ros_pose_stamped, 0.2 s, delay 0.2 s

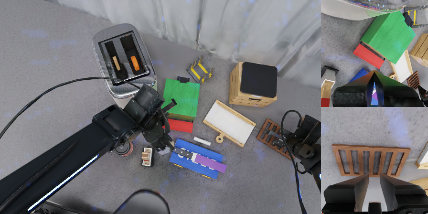R 443 -391 48, 37 -7 -93, 25 97 2, 20. L 374 39 161, 31 -32 -90, 64 -63 44, 0. Camera 245 5 797, 25 7 -97, 27 -96 0
right_pose: {position: {x: 0.4431, y: -0.3909, z: 0.0484}, orientation: {x: 0.124, y: 0.974, z: -0.013, w: 0.191}}
right_gripper: {position: 0.0195}
left_pose: {position: {x: 0.3735, y: 0.0391, z: 0.1611}, orientation: {x: 0.898, y: 0.378, z: 0.083, w: 0.211}}
left_gripper: {position: 0.0000}

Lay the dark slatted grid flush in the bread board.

right_pose: {position: {x: 0.4468, y: -0.3971, z: 0.0438}, orientation: {x: 0.156, y: 0.969, z: -0.029, w: 0.187}}
right_gripper: {position: 0.0187}
left_pose: {position: {x: 0.3736, y: 0.0389, z: 0.1614}, orientation: {x: 0.898, y: 0.377, z: 0.084, w: 0.211}}
